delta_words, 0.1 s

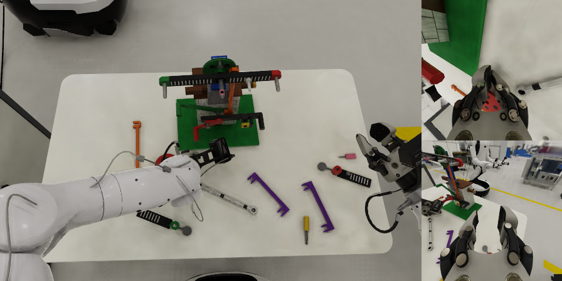R 352 634 288, -54 4 84, 84 -3 54, 41. L -56 884 310, 6 87 49, 32 45 -83, 0. Camera 897, 0 92 39, 100 0 0

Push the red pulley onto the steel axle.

R down 2 near 1 tipnear 1 tipleft 2 open 1 L left 17 up 1 near 3 tipaway 0
